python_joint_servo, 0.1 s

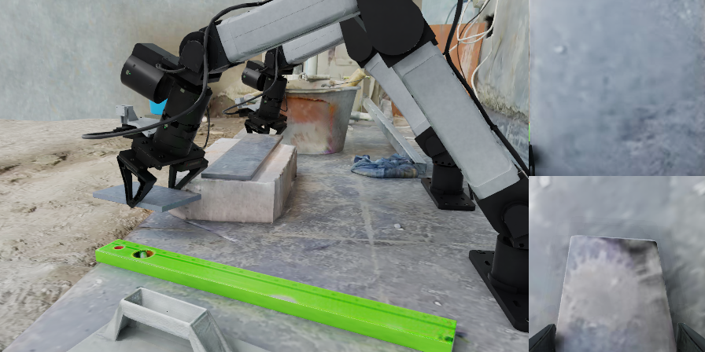R joints -33 134 113 -54 -1 -4, 438 -479 40, 23 -12 -96, -48 -88 0, 64. L joints -9 126 105 -43 5 14, 525 109 79, 42 -15 -89, -41 -91 -4, 90. Camera 247 797 305, 14 -95 -27, -99 -14 0
right.servo_j([-0.572, 2.333, 1.969, -0.939, -0.019, -0.067])
right.gripper.move(0.064)
left.servo_j([-0.160, 2.205, 1.837, -0.745, 0.084, 0.252])
left.gripper.move(0.090)

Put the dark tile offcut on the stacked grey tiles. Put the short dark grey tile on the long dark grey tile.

right.servo_j([-0.555, 2.289, 2.034, -0.972, -0.003, -0.075])
right.gripper.move(0.024)
left.servo_j([-0.162, 2.141, 1.895, -0.800, 0.069, 0.257])
left.gripper.move(0.049)
